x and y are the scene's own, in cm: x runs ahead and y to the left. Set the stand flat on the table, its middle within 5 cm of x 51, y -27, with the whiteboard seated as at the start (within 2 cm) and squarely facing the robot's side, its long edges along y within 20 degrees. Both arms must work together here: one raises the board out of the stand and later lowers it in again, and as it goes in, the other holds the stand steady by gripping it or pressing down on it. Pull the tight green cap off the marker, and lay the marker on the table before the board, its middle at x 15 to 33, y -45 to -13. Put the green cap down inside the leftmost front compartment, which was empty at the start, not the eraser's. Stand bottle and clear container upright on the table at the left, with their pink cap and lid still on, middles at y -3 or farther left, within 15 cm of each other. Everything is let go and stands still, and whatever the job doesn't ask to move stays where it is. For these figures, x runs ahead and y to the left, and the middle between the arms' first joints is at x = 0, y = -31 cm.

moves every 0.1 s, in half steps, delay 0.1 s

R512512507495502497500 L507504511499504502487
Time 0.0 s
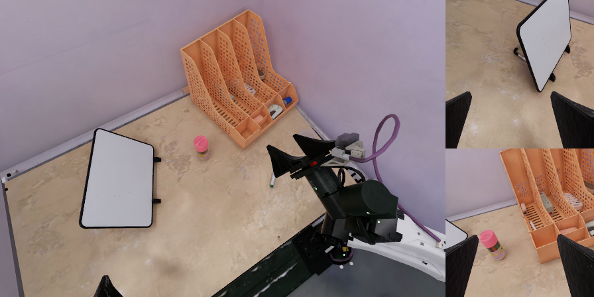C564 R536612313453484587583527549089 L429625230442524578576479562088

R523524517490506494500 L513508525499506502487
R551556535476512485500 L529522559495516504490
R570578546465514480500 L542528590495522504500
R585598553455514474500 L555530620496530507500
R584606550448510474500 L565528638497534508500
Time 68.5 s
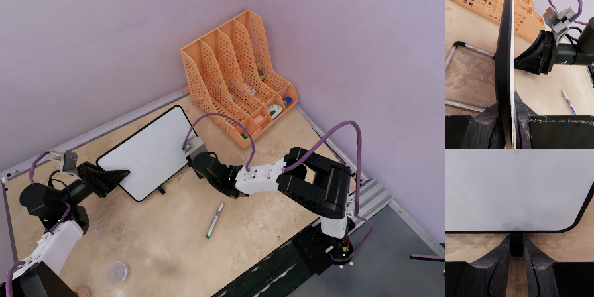C564 R470680327439546564572499569014 L424651306574501567559451436005

L487536506493498496495
L487538506493498496495
L485536505493498496495
L485536505493498496495
L485536505493498496495
L485538505493498496495
L485536505493498496495
L488536504493498496495
L489534503495498497495
L489534503495498497495
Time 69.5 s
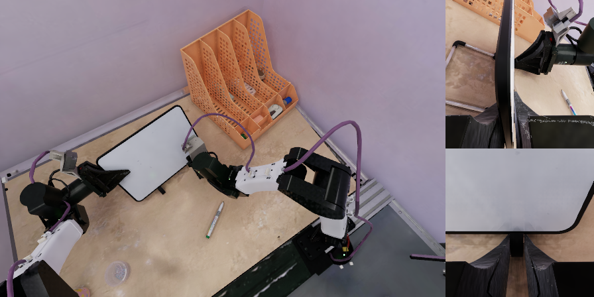C564 R470680327439546564572499569014 L423651307574501567558450436005

L489534503495498497495
L489534503495498497495
L489534503
L489534503
L490532501
L493528500
L494526498
L496522500
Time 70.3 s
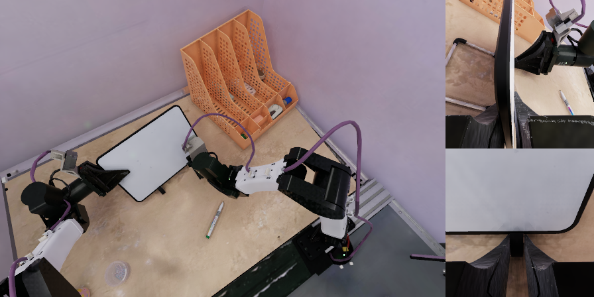C564 R470680327439547564572500569014 L423653307574501567557446438005

L496520500
L496520500
L496520500
L496520500
L497520498
L497520498
L497520498
L497520498
L497518498
L497518498
L494520501502498504540
L492522502502498504540
L492516502495498497540
L497496501490500489518
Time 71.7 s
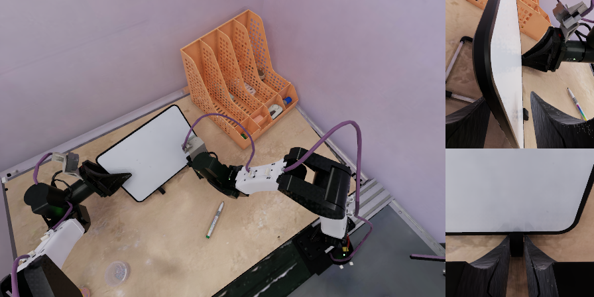C564 R470680327439546564572499569014 L421658308573501568559449438049

R500500500500500500527 L486474496488496485514
R498500499500500500527 L471464489487494483507
R503490495499500502524 L457452471486486482500
R501482484494498506500 L450442459486480482500
R513458468494498506500 L441436447486474482500
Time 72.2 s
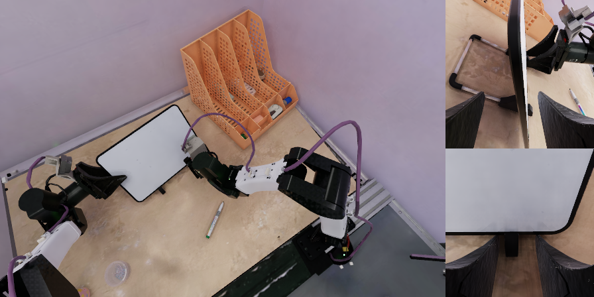C564 R472680327441547565572494569039 L412657305567500574562445444060

R526436455491498506500 L438426440486470482500
R531412446491498511500 L433410437490470486500
R526394443493500515500 L433406434491470487500
R516414451493500515500 L465422447493484489500
R512444458490502512500 L497440463495500490500
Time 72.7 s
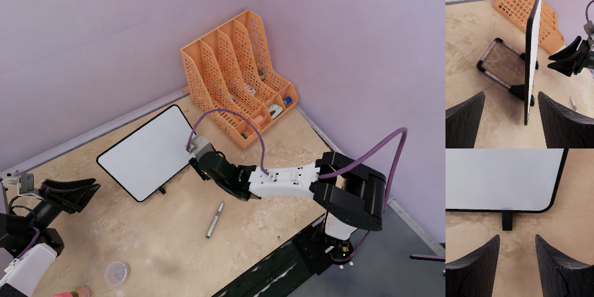C564 R479665321440547564570493571039 L396648294551500586571444458060

R504478472489502510500 L522458481493508489500
R501498479487504509500 L534464488493510489500
R495496482488504511500 L532466490493510489500
R489490484490504515500 L531466491493508489500
R485486486491504518500 L531466491493508489500
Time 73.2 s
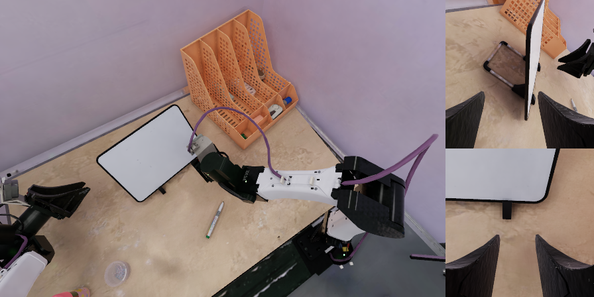C564 R482666319442551564570491571039 L395647293551500586571444458060

R482482487493504519500 L531466491493508489500
R481482486492502521500 L531466491493508489500
R481482486492502521500 L531466491493508489500
R481482486492502521500 L529468492495508490500
R481480486492502521500 L523472493495506492500
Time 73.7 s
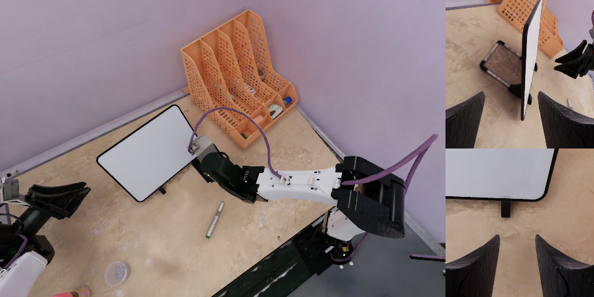C564 R482666319443551564570491571039 L398645293553500585569441457060

R481480486492502521500 L512484496496504495500
R480480487493502519500 L505496496
R480478487493502519500 L502500497
R480478487493502519500
R480478490494502517500
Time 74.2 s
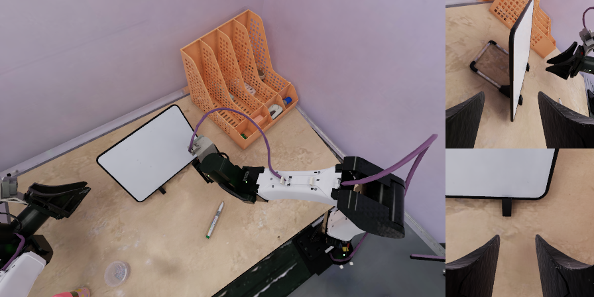C564 R482666319443552564571492570039 L399643292554500584567440457060

R480478490494502517500
R482478491495502518500
R482478491495502518500
R482478491494502517500
R482478491494502517500
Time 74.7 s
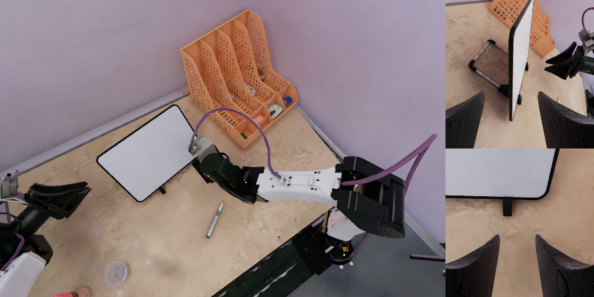C564 R482667319443552564571492570039 L399643292554500584567439457060

R480478490495500518500
R480478490495500518500
R482478491495500518500
R480478490495500518500
R480476490495500518500
R479476492495500518500
